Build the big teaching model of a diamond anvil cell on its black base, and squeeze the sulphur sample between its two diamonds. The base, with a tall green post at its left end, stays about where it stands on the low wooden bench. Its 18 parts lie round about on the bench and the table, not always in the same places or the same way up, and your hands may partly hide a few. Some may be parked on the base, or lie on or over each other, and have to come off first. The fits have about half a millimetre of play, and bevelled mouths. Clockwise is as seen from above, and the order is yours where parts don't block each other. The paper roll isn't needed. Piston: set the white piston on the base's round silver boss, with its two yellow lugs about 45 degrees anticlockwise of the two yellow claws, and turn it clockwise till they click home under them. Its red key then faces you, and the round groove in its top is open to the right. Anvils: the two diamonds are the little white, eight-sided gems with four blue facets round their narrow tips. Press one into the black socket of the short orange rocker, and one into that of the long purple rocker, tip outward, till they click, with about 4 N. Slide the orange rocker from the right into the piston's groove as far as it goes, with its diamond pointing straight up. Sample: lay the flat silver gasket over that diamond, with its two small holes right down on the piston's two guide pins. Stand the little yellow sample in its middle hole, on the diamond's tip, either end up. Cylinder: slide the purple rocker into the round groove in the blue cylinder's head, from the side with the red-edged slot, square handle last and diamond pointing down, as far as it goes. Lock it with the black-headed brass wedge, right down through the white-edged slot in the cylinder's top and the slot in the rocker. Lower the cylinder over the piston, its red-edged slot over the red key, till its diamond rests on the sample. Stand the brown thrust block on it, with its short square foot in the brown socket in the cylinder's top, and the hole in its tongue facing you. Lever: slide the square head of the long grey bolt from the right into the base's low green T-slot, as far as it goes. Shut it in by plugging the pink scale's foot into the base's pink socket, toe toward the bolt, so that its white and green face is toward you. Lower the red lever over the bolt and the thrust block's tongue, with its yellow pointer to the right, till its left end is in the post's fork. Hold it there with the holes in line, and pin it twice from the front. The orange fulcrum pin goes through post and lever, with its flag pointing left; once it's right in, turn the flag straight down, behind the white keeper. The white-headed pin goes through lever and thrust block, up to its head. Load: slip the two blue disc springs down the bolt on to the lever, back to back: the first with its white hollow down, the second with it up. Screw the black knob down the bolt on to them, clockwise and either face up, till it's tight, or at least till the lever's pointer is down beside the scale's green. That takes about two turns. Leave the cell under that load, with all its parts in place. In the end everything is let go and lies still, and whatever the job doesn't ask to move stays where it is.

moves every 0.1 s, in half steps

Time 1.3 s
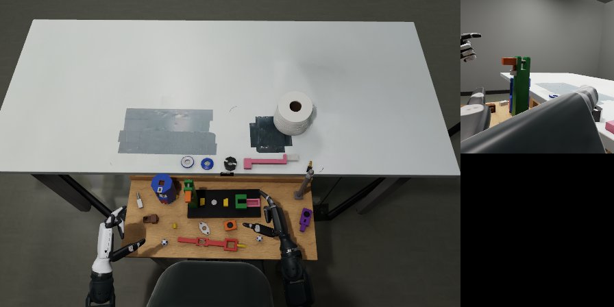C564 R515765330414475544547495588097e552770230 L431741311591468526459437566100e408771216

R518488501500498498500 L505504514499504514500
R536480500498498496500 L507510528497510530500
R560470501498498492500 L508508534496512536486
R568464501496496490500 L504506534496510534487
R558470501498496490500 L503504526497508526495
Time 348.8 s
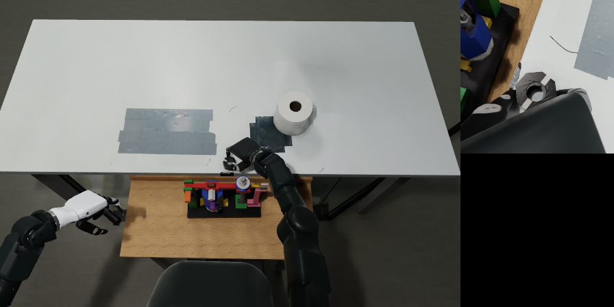C564 R499781377445583492472491596044e542722305 L417741313569561462550497586060e359718246

R500504498500498500485
R500502498500500500485
R498502498500500500485
hold
hold
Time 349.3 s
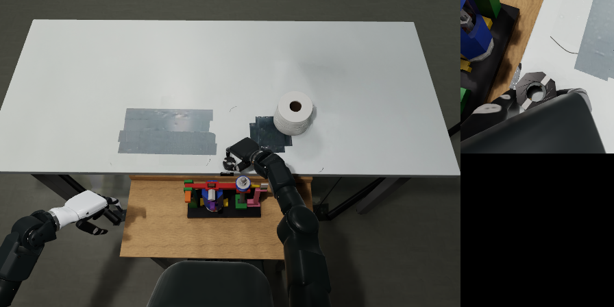C564 R499781377445583492472491596044e542722305 L417741313569561462550497586060e359718246

hold
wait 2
R498474500
R500450500
R506420490500496502490
R519400485500496500490
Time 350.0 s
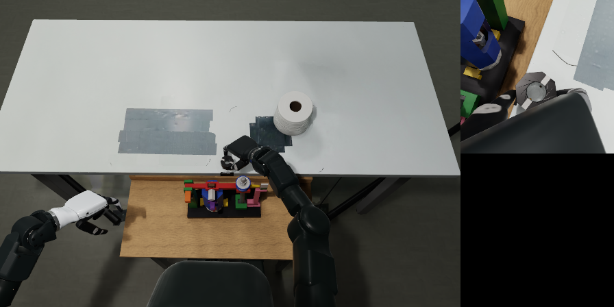C564 R497774374446583489470493595044e549721304 L417741313569561462550497586060e359718246

R529390473502494500490
R533386467504494500490
R534384458504494500490
R534384454504496500490
R534388448504496500490
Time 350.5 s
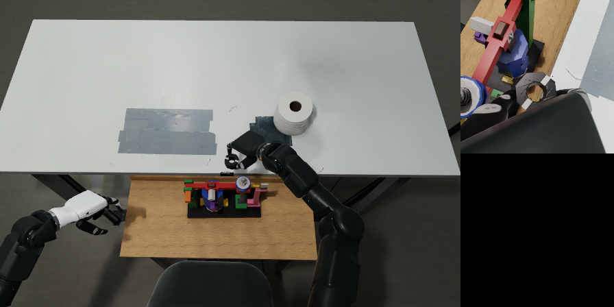C564 R502747363447583486465493593044e569713302 L417741313569561462550497586060e359718246

R535392442504494500490
R539404436504494500490
R541410430504496500490
R534452444504496500490
R526488465
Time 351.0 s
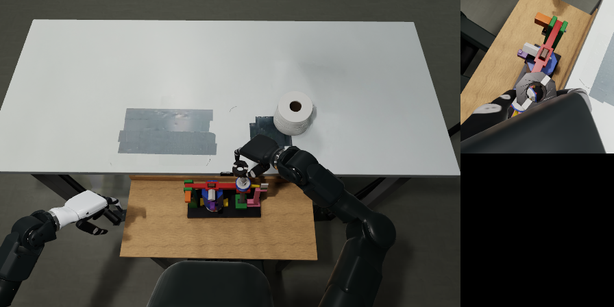C564 R508729348447584485459490591044e582706297 L417741313569561462550497586060e359718246

R521510475
R513514477
R508514490
R504514496500500500490
R502516498
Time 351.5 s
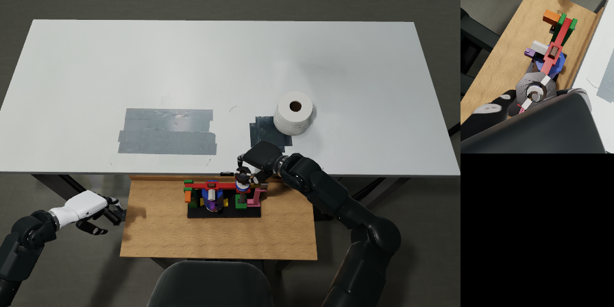C564 R510731345447583485460491591044e585708295 L417741313569561462550497586060e359718246

R500516500
R498518498
R498514498
R500508498
hold
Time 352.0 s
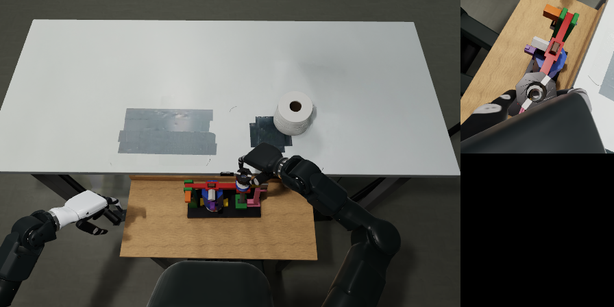C564 R510734345447583485460491591044e585708294 L417741313569561462550497586060e359718246

hold
hold
Re508472502
Re516444503
R504496502e518424505
R508486510e514412505
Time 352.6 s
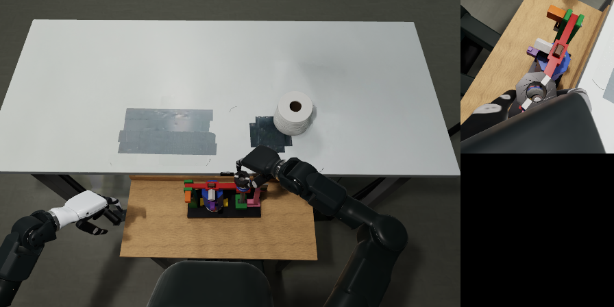C564 R509736344447583483459492591044e587703294 L417741313569561462550497586060e359718246

R506488508e510408506
R506490508e504404506
R506492508e498400504
R508496506e490400504
R508498506e484396505
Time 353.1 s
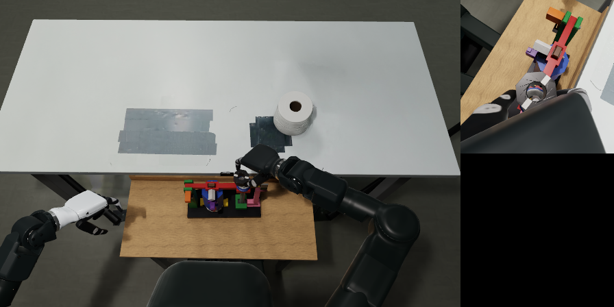C564 R509735344447584484458491590044e587685296 L417741313569561462550497586060e359718246

R508500504e474392505
R508498504e466388506
R508496506e456386506
R510494508e446386506
R510494510e436388507
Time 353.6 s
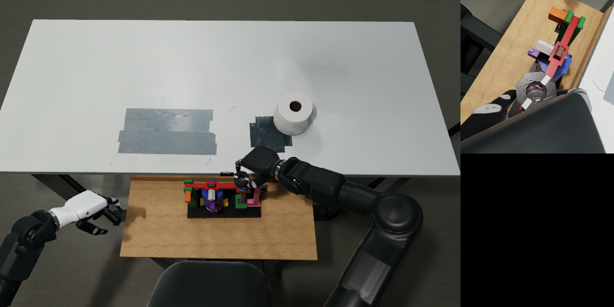C564 R508736343448583483457492590044e582671297 L417741313569561462550497586060e359718246

R513492511e426390507
R515494511e420396506
R515494511
R513494511
R512498507e456450502
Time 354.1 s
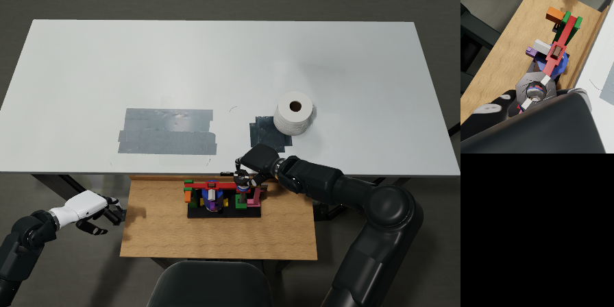C564 R508734344448584484458491590044e576661298 L417741313569561462550497586061e359718246

R514506503e458456504
R512502505
R510496508
R514500507500506502490
R516504503
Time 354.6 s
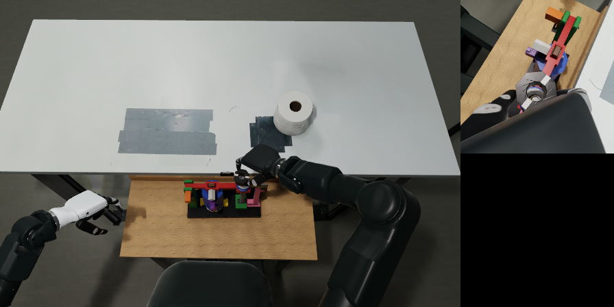C564 R509735344447584484459491591044e572657298 L417741313569561462550497586061e359718246

R510504504
R504502502
hold
hold
hold
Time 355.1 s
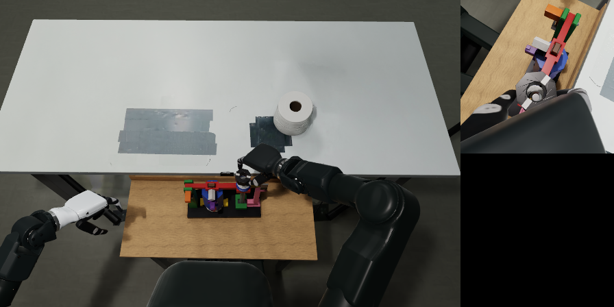C564 R510735344447584485460491591044e572656298 L417741313569561462550497586061e359718246

hold
hold
R504504502504498510490
R508506504511498520490
R514518501511500520490
R520526497507502516490
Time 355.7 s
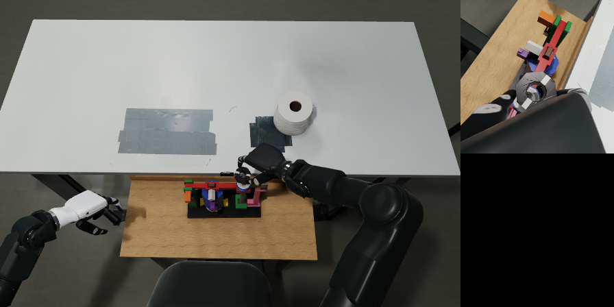C564 R510735346439578490460480589044e575660298 L417741313569561462550497586061e359718246

R516526493507502516490
R512522495507502514490
R510524496502502508490
R506524498
R502518500
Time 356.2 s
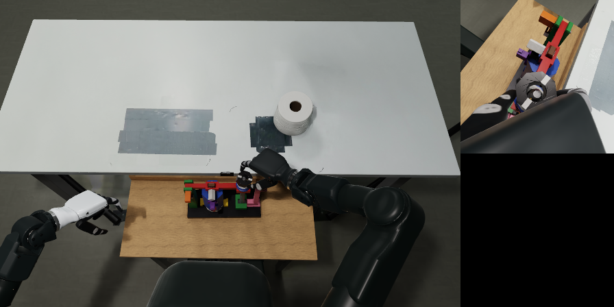C564 R511740344432573492462474589044e579666298 L417741313569561462550497586061e359718246

R500510500
R500504500
hold
hold
R500504502
R502506502504500498490
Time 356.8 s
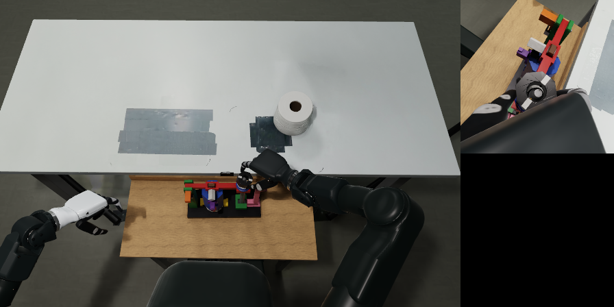C564 R511741345432573493462474589044e579667298 L417741313569561462550497586061e359718246

R502506502
R500506502
R496504502
R492500504498500496490
R494502504491500488490
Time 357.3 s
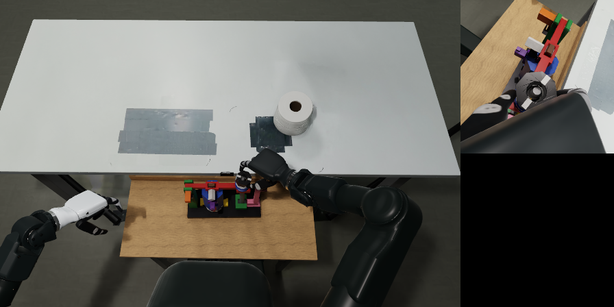C564 R511741345433574493462473588044e578668299 L417741313569561462550497586061e359718246

R496504504487500481490
R500500500500500500490
R500500500500500500490
R504506498
R504506498
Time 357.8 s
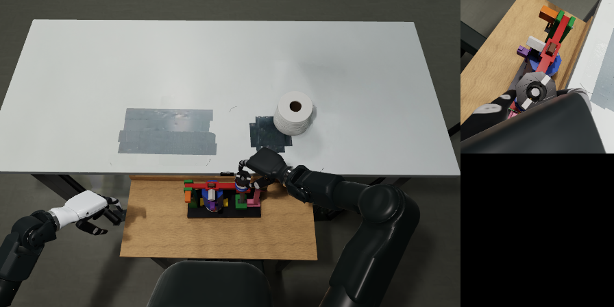C564 R510740345436576490461479589044e576665299 L417741313569561462550497586061e359718246

hold
R504504500
R504504500
R506506502498500494490
R506508502496500490490
R502506500489500482490
R496504498485500477490
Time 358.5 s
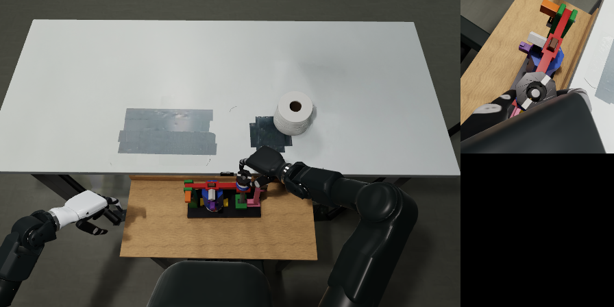C564 R511740346442581487460486591044e574663300 L417741313569561462550497586061e359718246

R496508496489500482490
R498514494496500492490
R504518494
R500500500500500500490
hold
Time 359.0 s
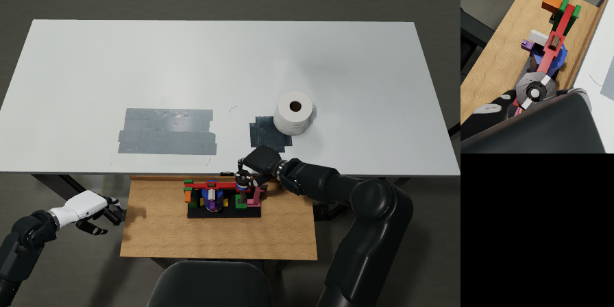C564 R510740346446583485460490591044e570660300 L417741313569561462550497586061e359718246

R502500498
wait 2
R498500498503500486490
R496498496507498470490
R498500492503500476490
R500496496504504492490
R508498500499508512490
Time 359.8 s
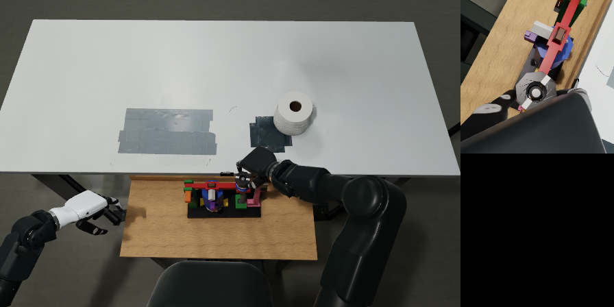C564 R510741345456589488460493592044e567657301 L417741313569561462550497586061e359718246

R512504499493510528490
R508508502495508524490
R506514498497506512490
R498510496
R494508500
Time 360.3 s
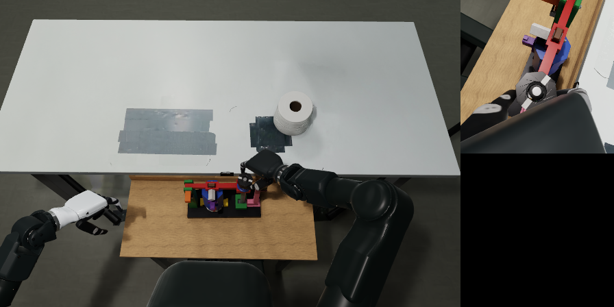C564 R511743345446583487465491593044e571661300 L417741313569561462550497586061e359718246

R494508502
R494506500
R496504500
R496502498
hold
R498502498
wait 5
R500498500500500498490
R498498500502500496490
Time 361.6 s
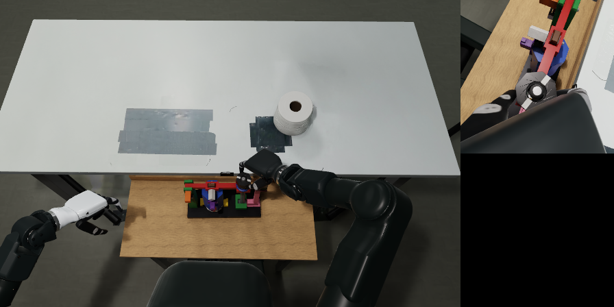C564 R510743345445582488466490593044e571662301 L417741313569561462550497586061e359718246

R498496500502516496490
R498494498500532498490
R494496492500538498490
R492496490500536500490e462478508
R493500488500536500490e446474510
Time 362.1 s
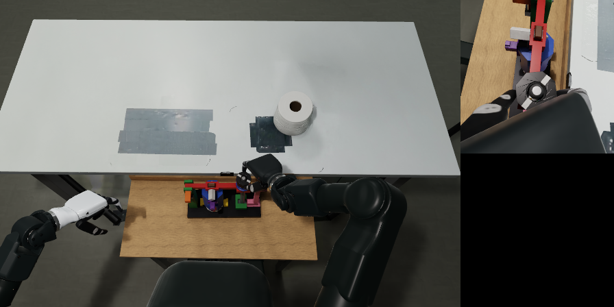C564 R510744345443582505496491600044e567660302 L417741313569561462550497586061e359718246

R496502490500534496490
R490500490500534496490
R488498493502534496490e406468510
R488498491502532496490
R486500491500532496490
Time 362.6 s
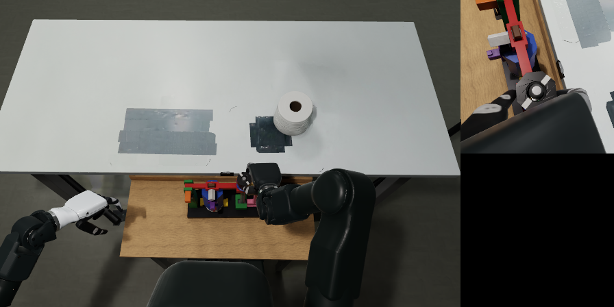C564 R509744344449582524531491595044e550654304 L417741313569561462550497586061e359718246

R488500493500534498490e420486502
R488500495500534498490e416484500
R486498495500534496490
R486496497500536496490
R484496497500536498490
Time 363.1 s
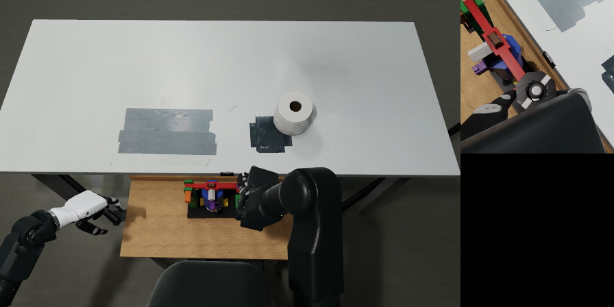C564 R508744344461583540562492578044e534652304 L417741313569561462550497586061e359718246

R488498499500536498490e409486482
R488498499500534500490e403484476
R484496497502532498490
R482496497502534498490
R486498499500536498490e421502476
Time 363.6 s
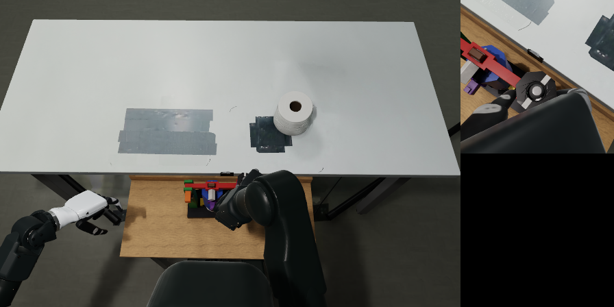C564 R507744345476583550585493552044e517652301 L417741313569561462550497586061e359718246

R486498499500536498490e417502470
R482496499502534498490
R482498501502518498535
R490498502502504498535
R496498500500500500523
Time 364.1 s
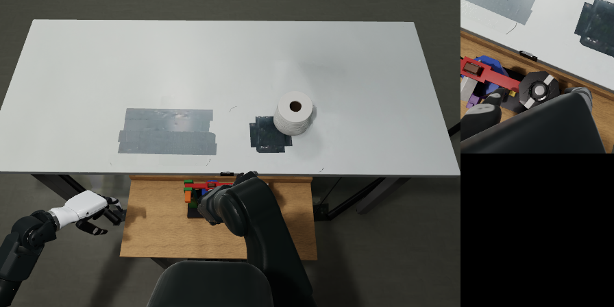C564 R505745345487583554593492535069e506653297 L417741313569561462550497586061e359718246

R500496500500500500505
R500496502
R500496502
R500496502
R502494500500484500500
R504494498500468500500
R508492496500462500500e516474493
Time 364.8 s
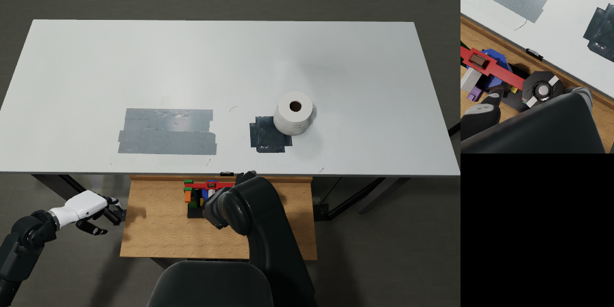C564 R504745344480584550587492549070e508652298 L417741313569561462550497586061e359718246

R510488498500462500500e518472493
R510488500500462500500
R508490502500464502500
R512494501500464502500
R512498499500464500500
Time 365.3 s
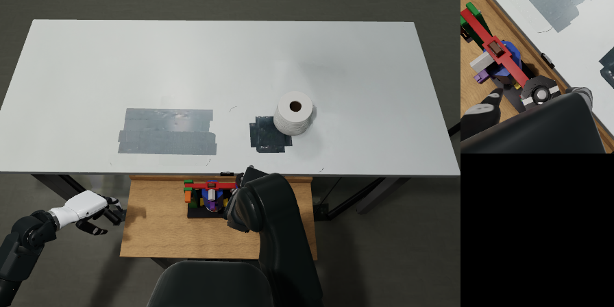C564 R505742344463583541564490577070e516647298 L417741313569561462550497586061e359718246

R514500499498464500500e577498521
R512504499498464502500e589502522
R518502503498466504500
R520504501498466502500
R518502501498466500500e589508512
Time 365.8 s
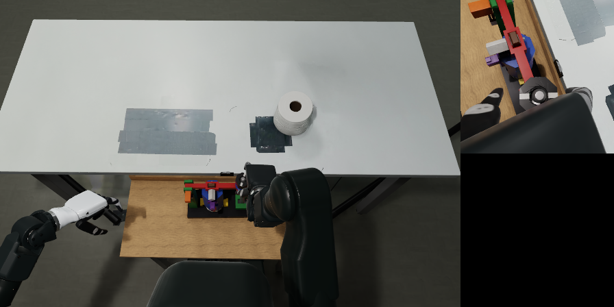C564 R506742343452584525532490594070e531647301 L417741313569561462550497586061e359718246

R514502501498466502500e595510510
R518500505498468504500
R518500509498468502500
R514502509500466502500e576516501
R510504510500464502500e582524500
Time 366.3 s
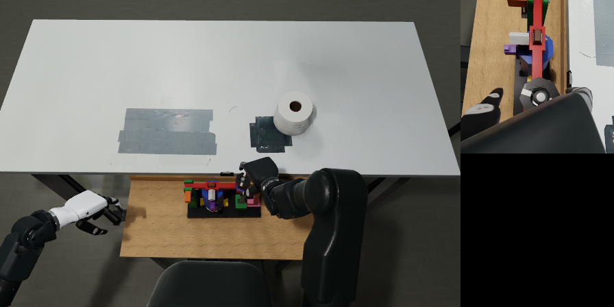C564 R508742343446584506496491600070e547649302 L417741313569561462550497586061e359718246

R516506509498466504500
R519508511498468502500
R514508509500466502500
R510510508500464500500e558538501
R510508506500480500500e550530500
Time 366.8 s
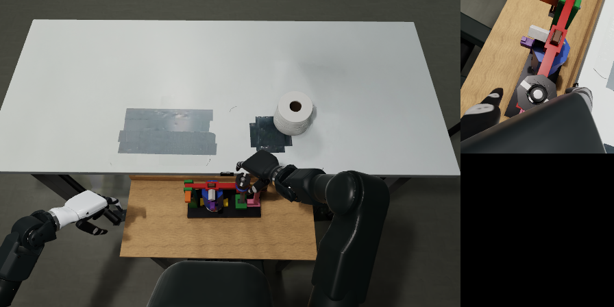C564 R509744345448585489466491594070e557654303 L417741313569561462550497586061e359718246

R512504507
R510504502
R502502498
hold
hold
R496500496498500500460
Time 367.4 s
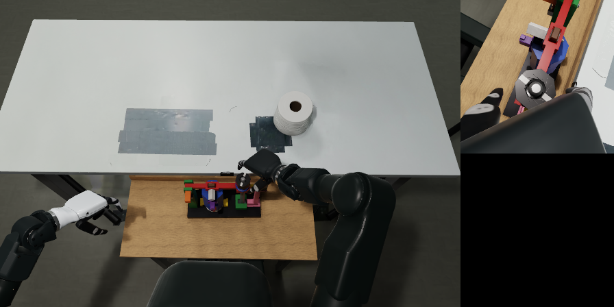C564 R511744346447584489466491593070e561656302 L417741313569561462550497586061e359718246

R492498494498498500460
R492498494498498500473e514506497
R494500496500500500484e514508497
R496498498500516502484
R496498496500532502484
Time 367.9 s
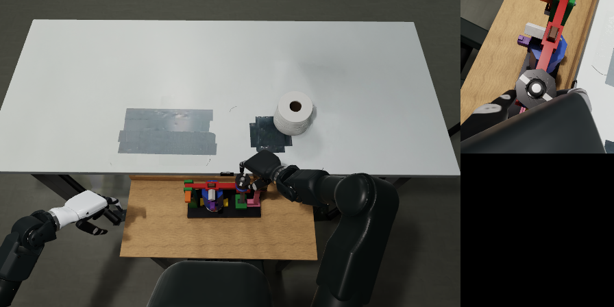C564 R510744345445583492473492596044e562657302 L417741313569561462550497586061e359718246

R494498494498538500490e500498500
R496500492498536500490e490498502
R494500492500536500490
R494500492502536498490
R487502489500534500490
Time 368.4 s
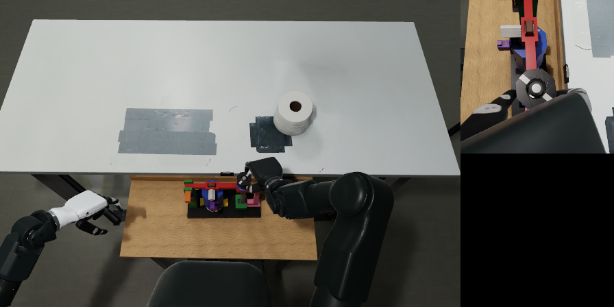C564 R510744345446583512510492599044e559656303 L417741313569561462550497586061e359718246

R487506489500534500490e428484511
R488506491500534498490e414480510
R486504491500532496490
R484498493500532496490
R484498495500534498490e420486500
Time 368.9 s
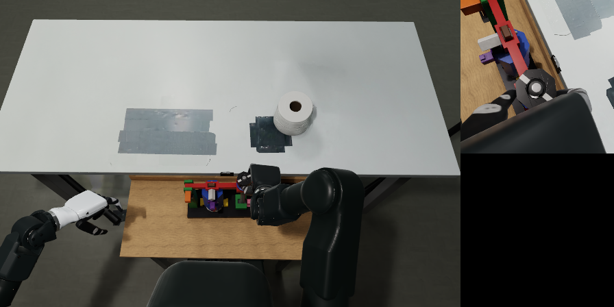C564 R509745345452583530544493589044e545654305 L417741313569561462550497586061e359718246

R484498497500534496490e410484496
R482496497500532496490
R482496499502532498490
R484498499502534498490e411492486
R484500499502536498490e401490480
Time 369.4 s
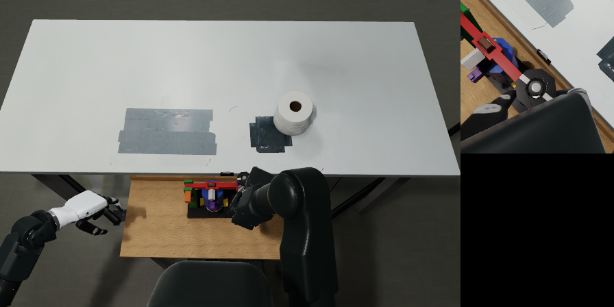C564 R508745345466583543573494569044e528652303 L417741313569561462550497586061e359718246

R482500497500534496490
R484498501502532496490
R488498501502534498490e421502476
R488500501502536498490e415502472
R486498501502534496490
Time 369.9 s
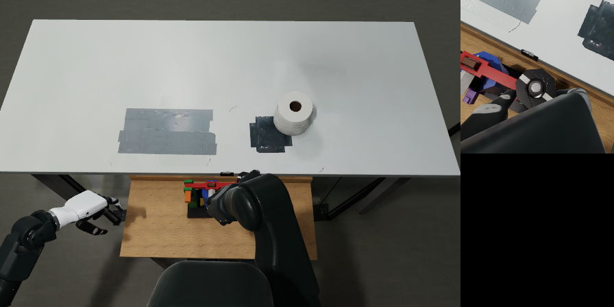C564 R507745345483584552592494539044e512652299 L417741313569561462550497586061e359718246

R486498503502516496535
R488500503502502498535
R494500500500498498523
R496500498500500498505
hold
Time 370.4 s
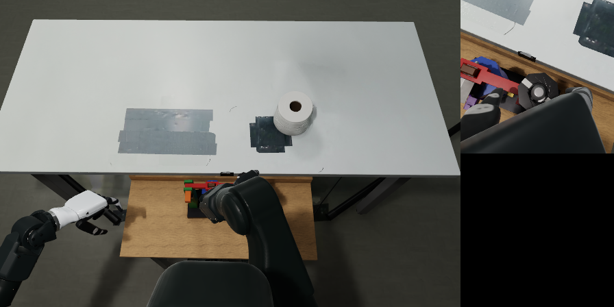C564 R505745345487584553593493535070e507653298 L417741313569561462550497586061e359718246

hold
hold
R500496500500484500500
R502492498500468500500
R508492494498462500500e518472493
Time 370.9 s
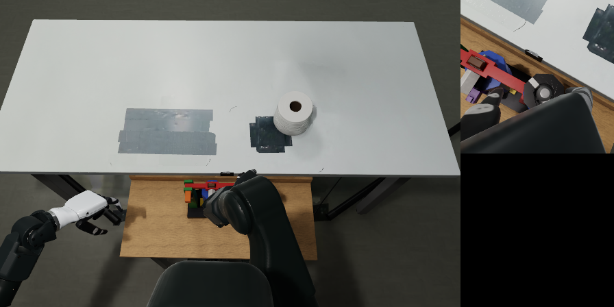C564 R505745345479584550587492549070e509652298 L417741313569561462550497586062e359718246

R512490495498462500500e522472495
R510490498500462500500
R508492500500462502500
R512496499500464500500
R516500499498464500500
